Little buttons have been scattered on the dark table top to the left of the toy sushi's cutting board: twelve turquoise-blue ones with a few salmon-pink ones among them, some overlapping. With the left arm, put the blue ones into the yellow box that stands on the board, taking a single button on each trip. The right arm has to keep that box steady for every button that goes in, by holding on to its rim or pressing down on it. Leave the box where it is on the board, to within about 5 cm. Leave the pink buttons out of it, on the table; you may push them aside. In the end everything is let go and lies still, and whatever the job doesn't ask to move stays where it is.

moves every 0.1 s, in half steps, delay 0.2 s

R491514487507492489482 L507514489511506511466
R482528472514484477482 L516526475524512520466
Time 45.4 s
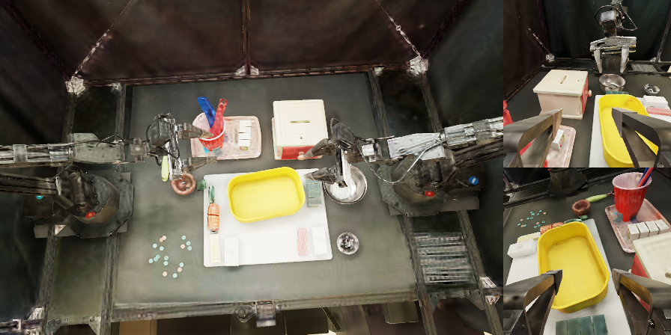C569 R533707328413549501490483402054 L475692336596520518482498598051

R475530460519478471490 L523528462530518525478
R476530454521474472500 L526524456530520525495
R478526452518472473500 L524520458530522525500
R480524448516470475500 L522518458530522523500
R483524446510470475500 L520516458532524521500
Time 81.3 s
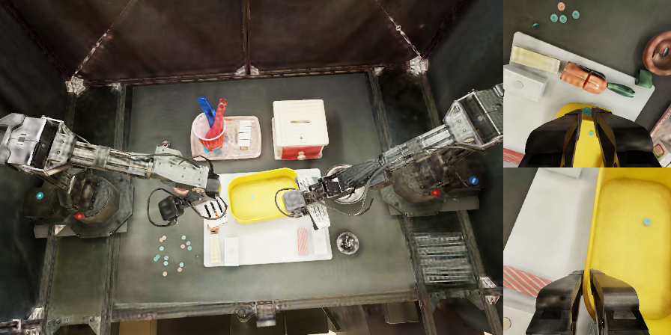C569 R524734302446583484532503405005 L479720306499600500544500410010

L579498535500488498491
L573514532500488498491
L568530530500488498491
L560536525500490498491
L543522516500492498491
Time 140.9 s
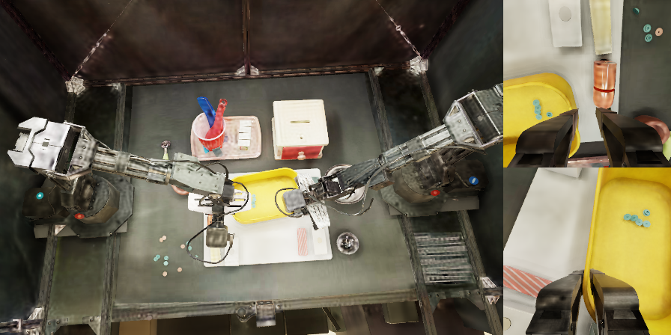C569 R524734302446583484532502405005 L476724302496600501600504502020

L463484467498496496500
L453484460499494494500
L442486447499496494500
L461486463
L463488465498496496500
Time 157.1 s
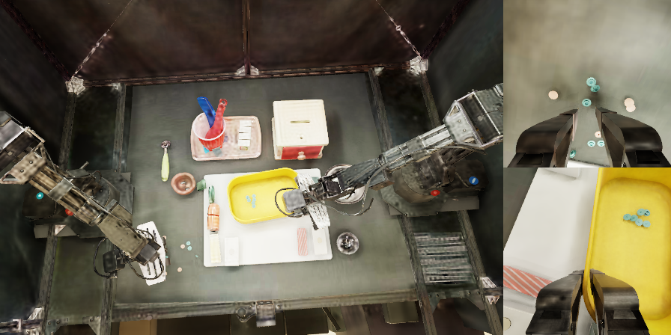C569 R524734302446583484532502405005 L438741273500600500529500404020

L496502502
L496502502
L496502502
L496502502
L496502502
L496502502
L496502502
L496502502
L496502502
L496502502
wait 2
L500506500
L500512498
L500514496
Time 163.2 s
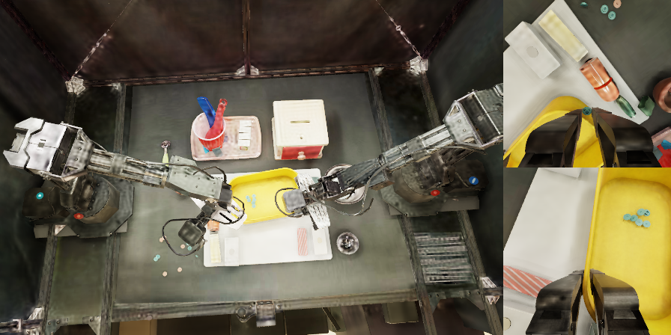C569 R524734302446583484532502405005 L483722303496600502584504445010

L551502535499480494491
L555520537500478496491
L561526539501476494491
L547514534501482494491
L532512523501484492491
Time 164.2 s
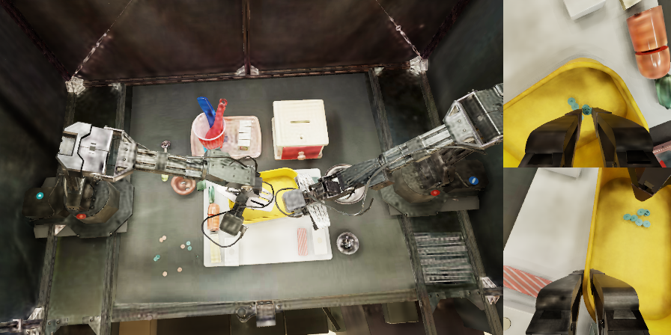C569 R524734302446583484532502405005 L495735311495600501594505465010

L509504513501490494491
L507506511500492496491
L509504509500492496491
L509504511500492496491
L507498511500494496491
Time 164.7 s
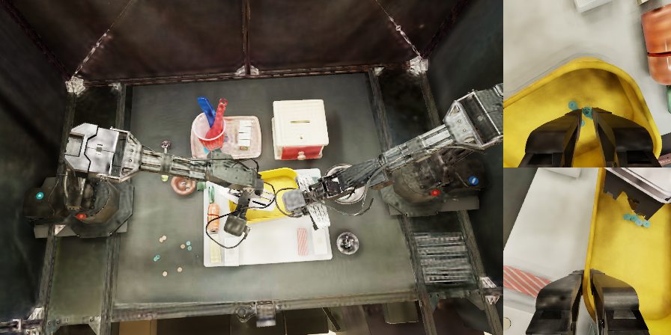C569 R524734302446583484532502405005 L496738312496600501595504469010

L505494510500494496491
L505490510500494496491
L505488510498496496491
L505488508
L507486511
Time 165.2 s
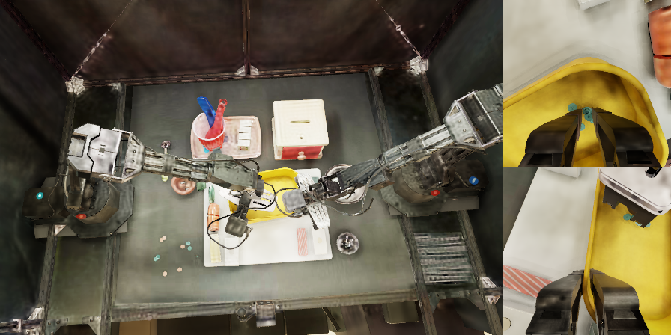C569 R524734302446583484532502405005 L496740312496600501595504470010

L507486509
L507486509
L507486509
L507486509
L507486509
L507486509
L507486507
L507486507
L507486509
L507486507
L507486507
L507486509
L505486506
L505488506
L507486507
L507486507
L505488506
L505486506
L507486507
L505486506
L505486506
L506486505
L506486505
L506486505
L505486506
L506488505
L506488503
L506488503
L504488502
L506486503
L506486503
L506486503500498496514
L506486503500498496511
L504490502500498498507
L506488503
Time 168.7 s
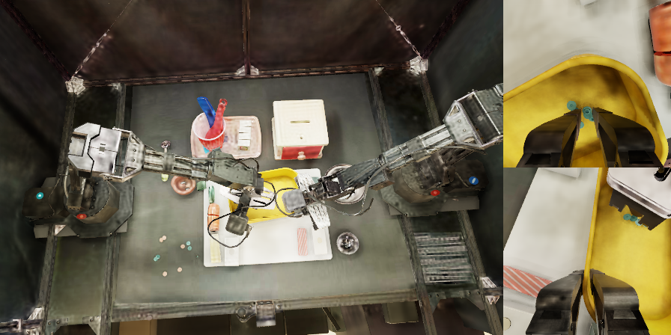C569 R524734302446583484532502405005 L496740313496600501596504471020

L506488503
L508488503
L504450498500482496500
L499410494501466494500
L476390472501456492500
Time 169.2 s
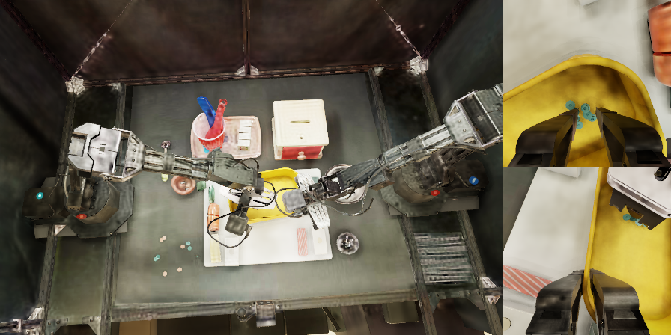C569 R524734302446583484532502405005 L495739313494600501596506474020

L454392450501456492500
L439428435501464494500
L433462434500470496500
L433480442500472496500
L459484464498482496500
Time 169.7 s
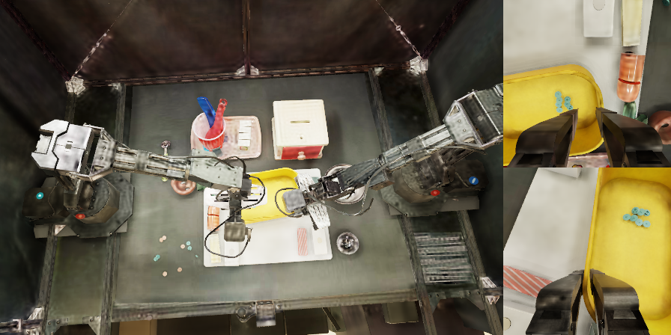C569 R524734302446583484532502405005 L485723304496600501600504507020

L461488463499484494500
L452490456499476494500
L441488445500474496500
L459488458500484496500
L459498460498482496500
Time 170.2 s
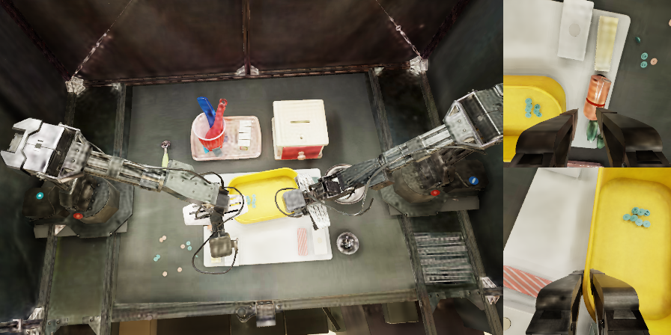C569 R524734302446583484532502405005 L473722295497600501597503526020

L451506460498476496500
L442508449500472496500
L461504461500484496500
L467520467498484496500
L462536471498476496500
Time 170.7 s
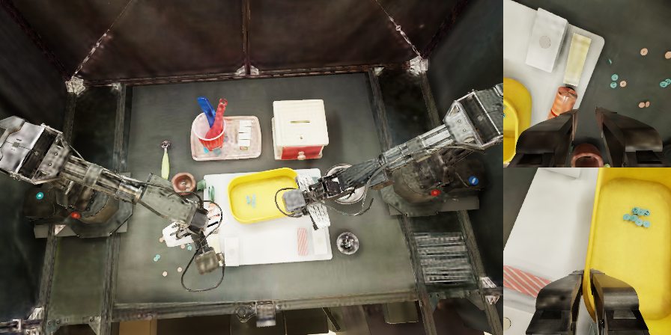C569 R524734302446583484532502405005 L463724286497600501591502541020

L461542464500474496500
L471530469500484498500
L486530481500488498500
L493536493500486498500
L496540496500486498500
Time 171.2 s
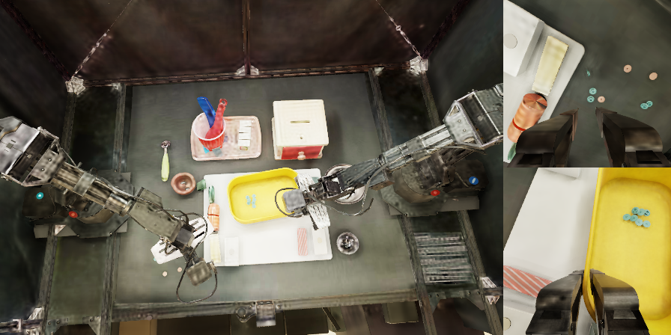C569 R524734302446583484532502405005 L456732281499600500583501556020

L496536496500488500500
L497530494500492500500
L496524496500494500500
L498522496500494498500
L496522496500494500500
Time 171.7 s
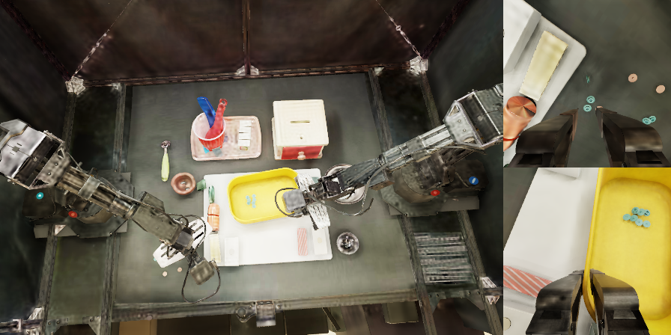C569 R524734302446583484532502405005 L455738281500600500578500562020

L498520496500494500500
L498520496502494500500
L498514496
L498508496
L498506498
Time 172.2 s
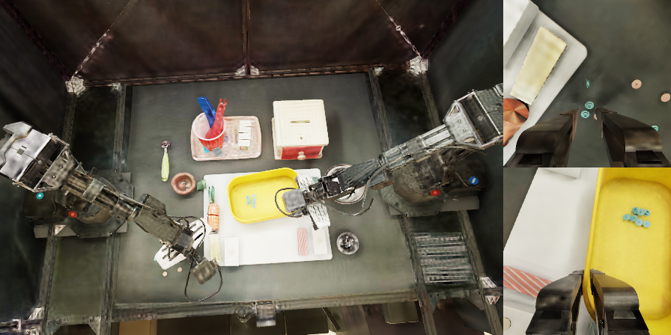C569 R524734302446583484532502405005 L455741280500600500575500566020

L500504498
L500504498
L500504498
L500504498
L498504498
L500504498
L500504498
L500504498
L502502498
L502502498
L500504498
L500502498
L500504498
L500504498
L500510496
L503514494
L501518494
L500520496
L500514498
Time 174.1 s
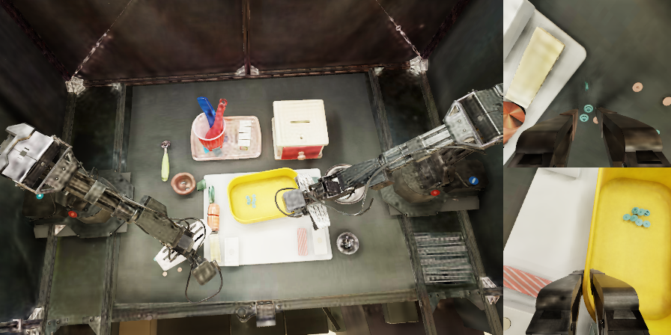C569 R524734302446583484532502405005 L455743280500600500575500566020

L498510500
L500508498
L498506498
L498508498
L498508498
L500506498
L498506498
L500506498
L498508498
L500508498
L498508498
L496508498
L498506498
L498508498
L498506498
L498508498
L498508498500500500481
L500508498500500500481
L498508502502500500492
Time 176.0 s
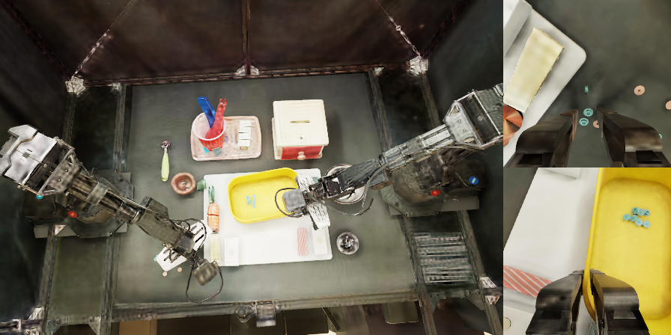C569 R524734302446583484532502405005 L455744279500600500575500566010

L500506500500500500492
L498508500500500500492
L498508502
L502506500
L500508500
L500508502
L500506502
L500506500
L502506500
L500508502
L500506500
L502506498
L502506500
L500506502
L502506500
L500506500
L500506502
L500506502
L500506500
L500506500
L500506502
L500506502
L500506502
L498508500
L500508500
L502506500
L502506500
L500506502
L500506500
L502472502502516500491
L504438502502534502491
L527400512500542500492
L550382522498544496491
L565404538498534496492
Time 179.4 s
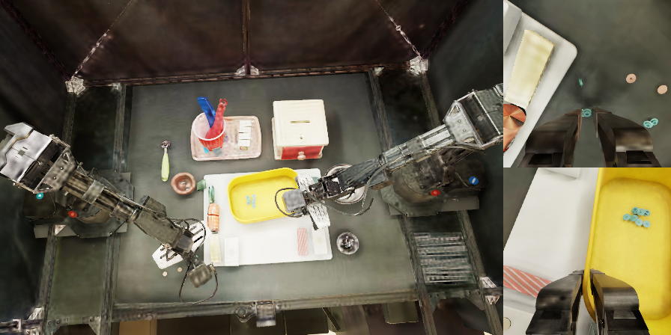C569 R524734302446583484532502405005 L454737280497600501586502551010

L568430544498528496492
L570444544498526496492
L552466531500518498492
L555480533500516498491
L563488540500522500491
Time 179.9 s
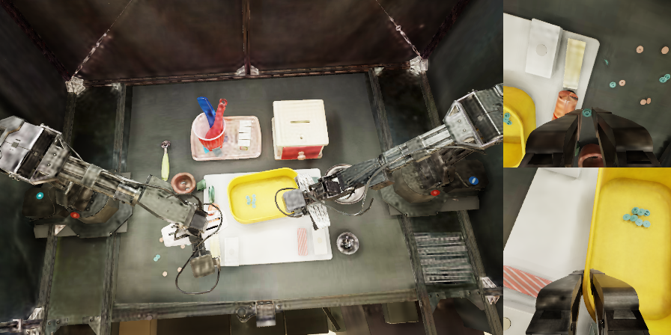C569 R524734302446583484532502405005 L468721289498600501596502527010

L574490547500524500491
L557492539500516498491
L557494537498516498491
L565496540498522498491
L574496549500524498492
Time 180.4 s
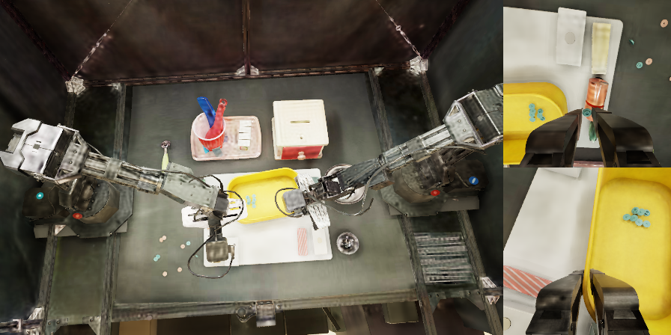C569 R524734302446583484532502405005 L479721297497600501600503509010

L559494539500516498491
L553510535500518498491
L557524537500524498492
L561532541500524498492
L549522532500516496492
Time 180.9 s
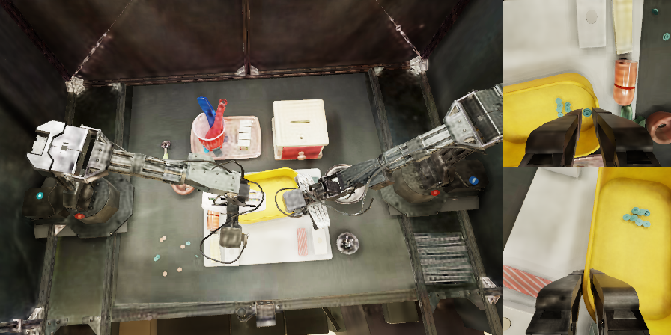C569 R524734302446583484532502405005 L490724305496600501600504493010

L532526521500512496491
L521530512500514496491
L517530508500514496491
L511530507500512498491
L507526507500508500492
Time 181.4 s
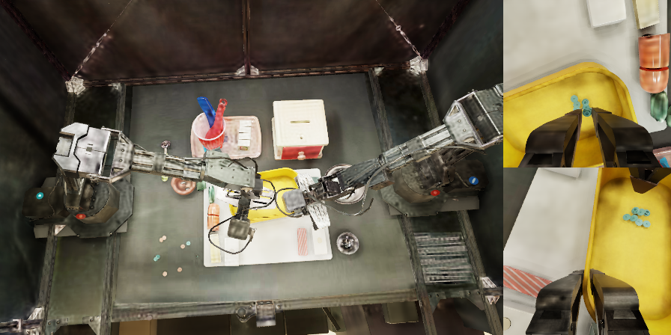C569 R524734302446583484532502405005 L496731309497600501598503479010

L505520508500506500492
L503518506
L506514505500504498492
L503516506500504498491
L503516506500506498491
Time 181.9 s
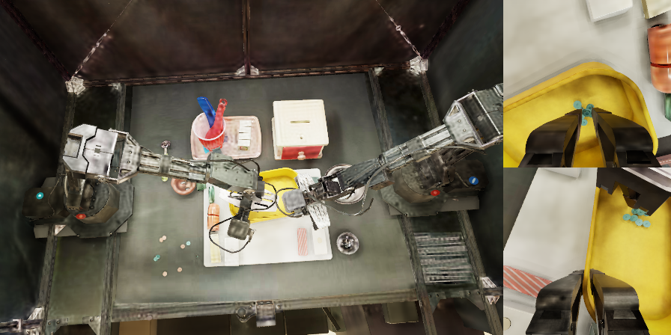C569 R524734302446583484532502405005 L497736309497600501596503474010

L503510506
L501504506
L501502506
L502500504
L502500504
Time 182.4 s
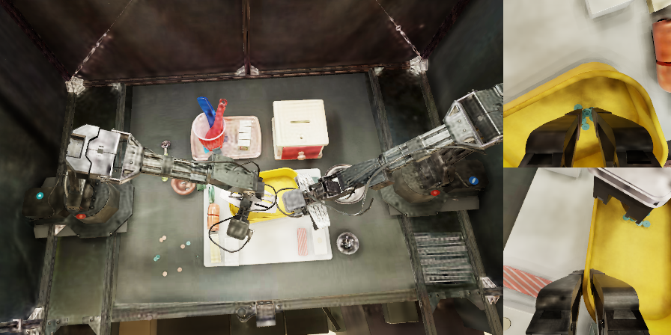C569 R524734302446583484532502405005 L497738310498600501596503472010

L500500504
L502498504
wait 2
L502500504
L502500504
hold
L502498504
hold
L502498500500500500514
L502498500500500500508
hold
L502496500
hold
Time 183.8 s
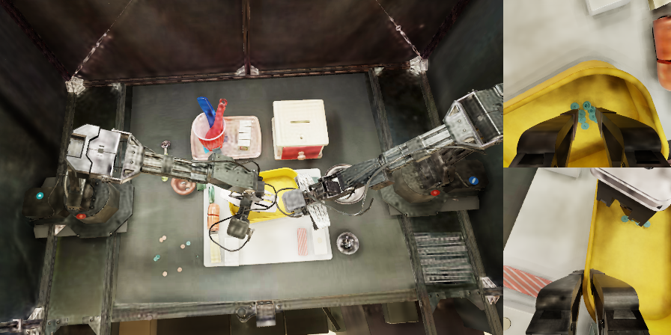C569 R524734302446583484532502405005 L497738310498600501596503472018

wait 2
L498458496500508500500
L493420489500514500500
L475400466498518496500
L455400442499518494500
L442434427498520496500
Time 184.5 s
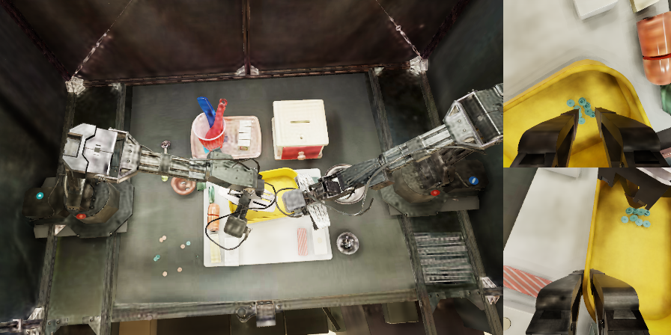C569 R524734302446583484532502405005 L494728309496600501594504465018

L436466424498518498500
L436486432498516500500
L437490436498514498500
L437492434498512498500
L437492434498512498500
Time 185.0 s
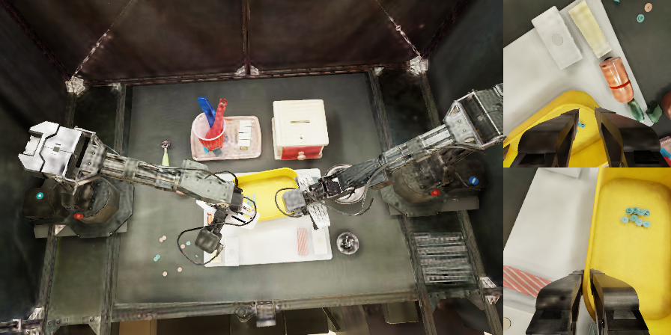C569 R524734302446583484532502405005 L482722296497600501589504454018

L439500435500514498500
L437508436500514500500
L439512439498514500500
L443526443498514498500
L446538447498514498500
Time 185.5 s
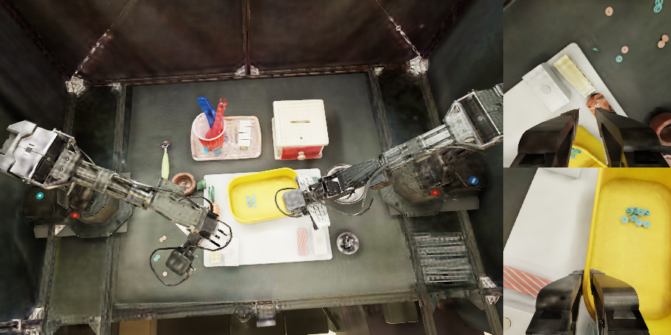C569 R524734302446583484532502405005 L468724282497600502583503444018

L452542452498512500500
L467530467500508500500
L478532480500506500500
L487536489
L491540491500506500500
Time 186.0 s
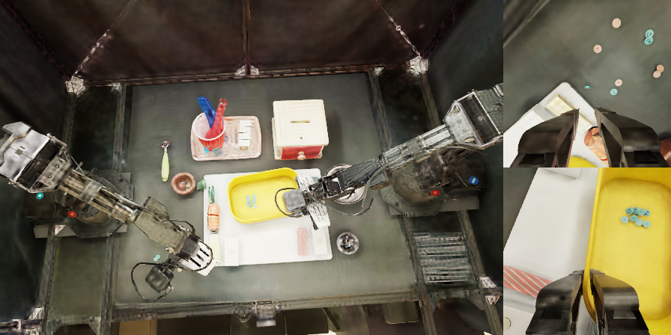C569 R524734302446583484532502405005 L461731275499600501579502438018

L491540493500506502500
L491534493
L488528495502504502500
L489524493
L489524493502506502500
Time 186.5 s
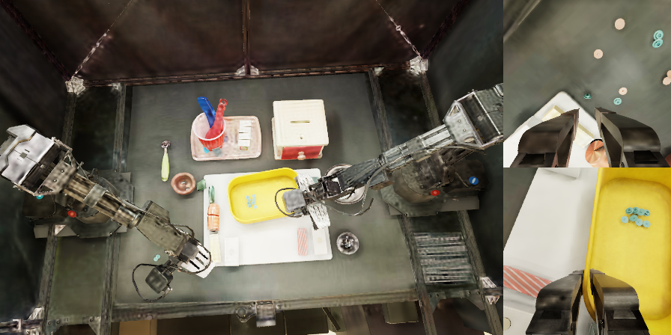C569 R524734302446583484532502405005 L461737275499600501577501437018

L491526493
L490524495
L490520497
L492512495
L492510495
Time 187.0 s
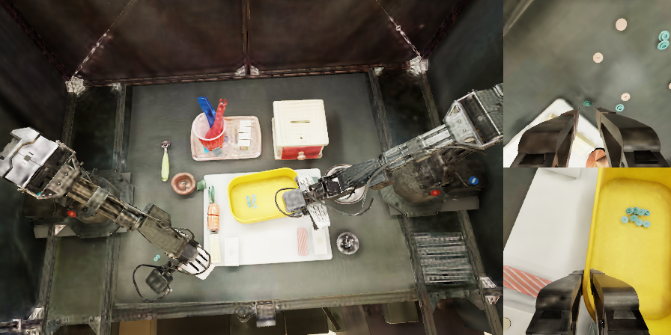C569 R524734302446583484532502405005 L460740274500600501577501436018

L492508497
L490508495
L492508495
L492508495
L492508497
L492508497
L490508495
L492508495
L492508495
L490508497
L492508495
L492508497
L490516495
L487520493
L487520491
L487522493
L490522497
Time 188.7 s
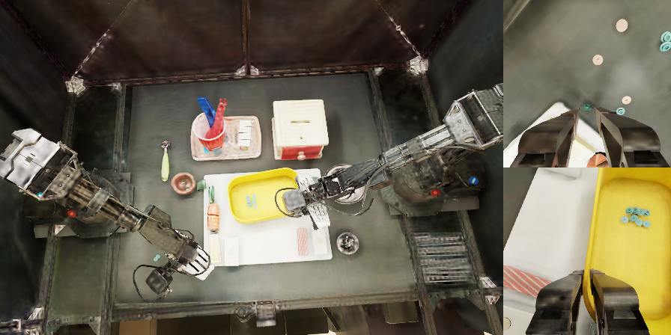C569 R524734302446583484532502405005 L460741274500600501576501435018

L490524497
L492522497
L492518497
L490512497
L490510497
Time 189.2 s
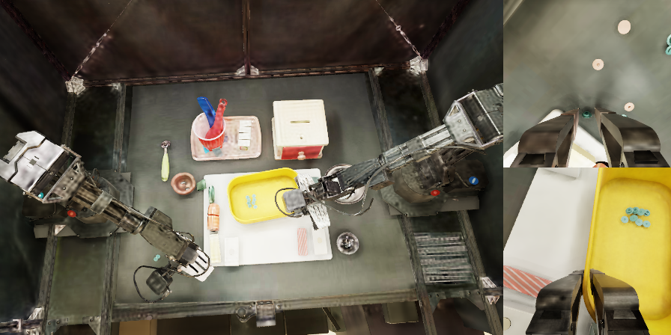C569 R524734302446583484532502405005 L459744274500600501576501435018

L492510497
L490510497
L490510497
L490510497
L490510497
L492510497
L490510497
L490510497
L490510497
L490510499
L490510497
L492510497500502502483
L490510497500502504483
L490512497502500504492
L490510497502500504492
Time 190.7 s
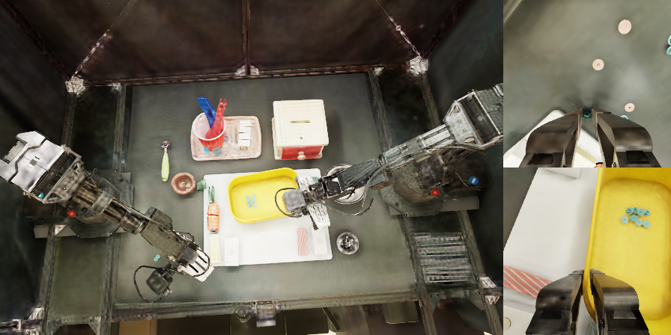C569 R524734302446583484532502405005 L459744274500600501576501434009

L492510497500500502492
L492510497
L490512497
L490510499
L490510499
L492508497
L490510497
L492508497
L492510499
L492508499
L490510497
L492508497
L492508497
L492508497
L492508497
L494474499502504502492
L494440499502508504492
L509408513500512502492
L530388525498512498492
L550400550498510498492
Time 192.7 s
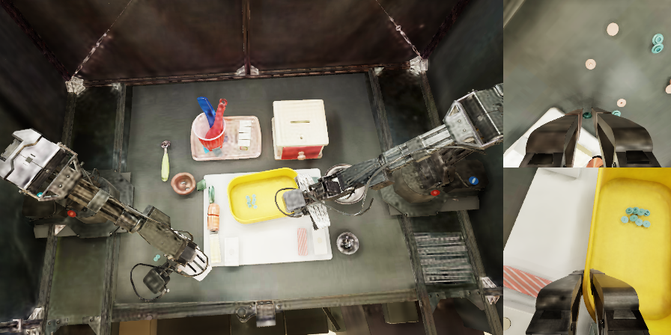C569 R524734302446583484532502405005 L458737274497600502572503431009

L564412570498508498492
L564442572498506498492
L560464571500506498492
L555478561500506498492
L553490561500506500492
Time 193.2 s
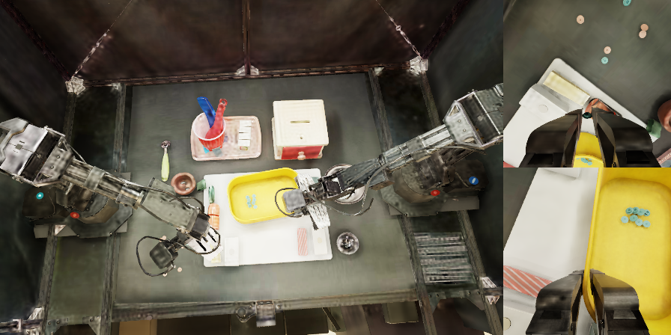C569 R524734302446583484532502405005 L470722288498600501566502425009

L555494563500506500492
L555498563500506500492
L555500565500506500492
L555500565500506500492
L554500567500506500492
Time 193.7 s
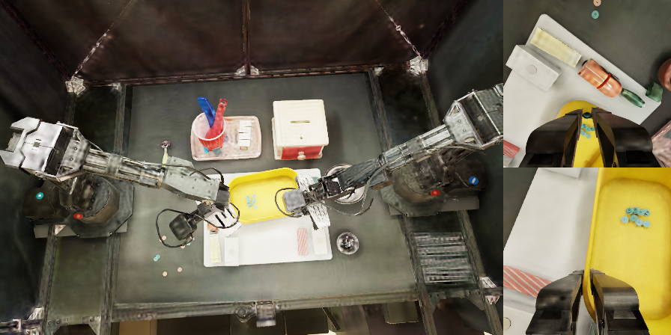C569 R524734302446583484532502405005 L481721302497600501562502421009

L551518561500506500492
L547532556500504498492
L540540548500506498492
L529526533
L518526520
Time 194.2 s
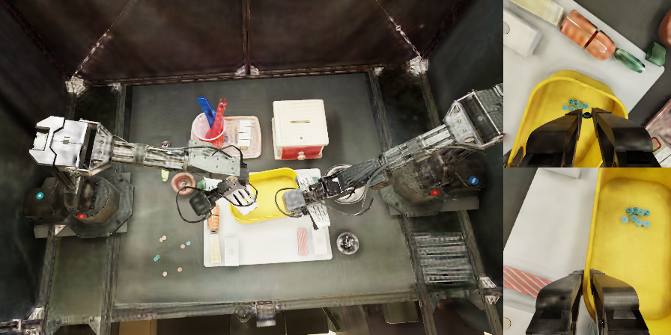C569 R524734302446583484532502405005 L491727315497600501557502418009

L513528507500504498492
L509530507
L503530506
L499526506502502502492
L501522508
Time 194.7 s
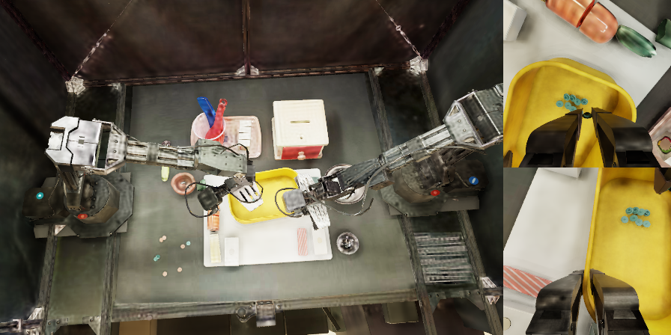C569 R524734302446583484532502405005 L493732317498600501556501417009

L499520506
L499520506500502500492
L497520506
L499516506
L498510504
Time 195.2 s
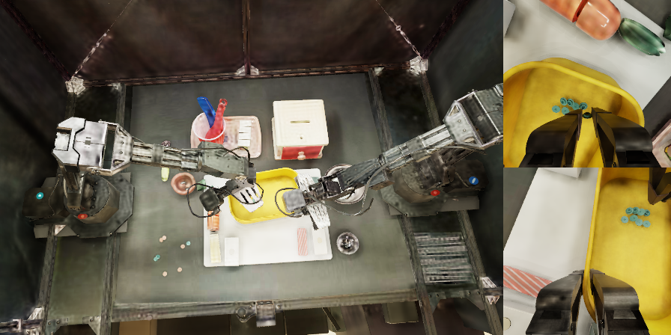C569 R524734302446583484532502405005 L493737317498600501554502416009

L498506502
L498504502
L496502502
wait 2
L498500502500500502514
L498500502500500502511
L498502502500500502508
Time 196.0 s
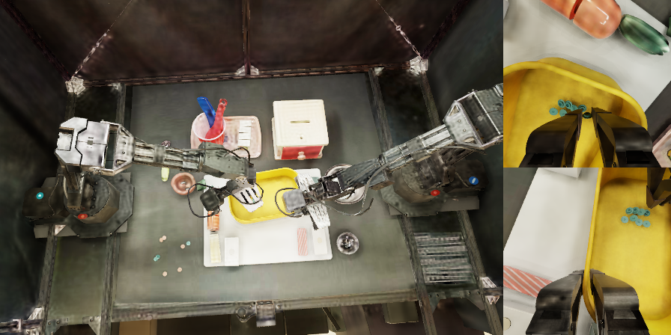C569 R524734302446583484532502405005 L493738317498600501554502416011

hold
hold
hold
L496460498500504500500
L493422493500510500500
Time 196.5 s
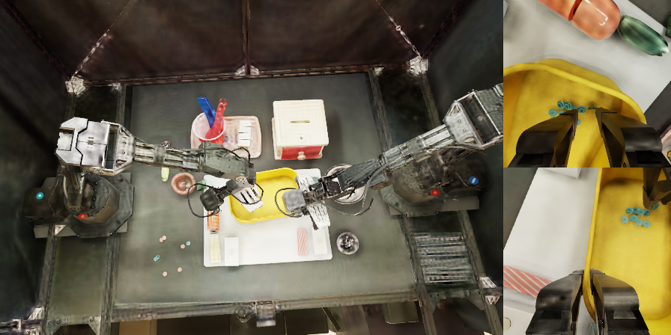C569 R524734302446583484532502405005 L493738318497600501554503416019

L475398470500512496500
L452400448501514494500
L437432434500514496500
L434466432500512498500
L433484438500510498500
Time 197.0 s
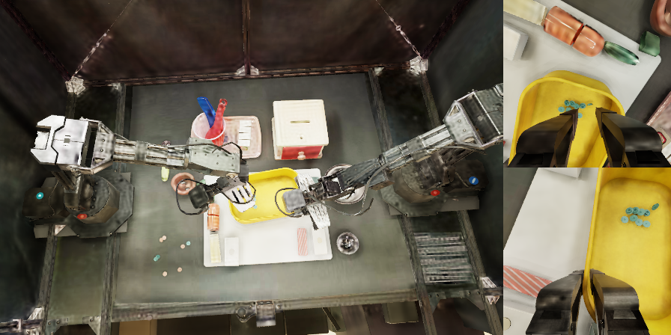C569 R524734302446583484532502405005 L485723312497600501547502412019

L457490458500506498500
L457492458500506498500
L448494453500506498500
L439494443498510498500
L456494456498508498500
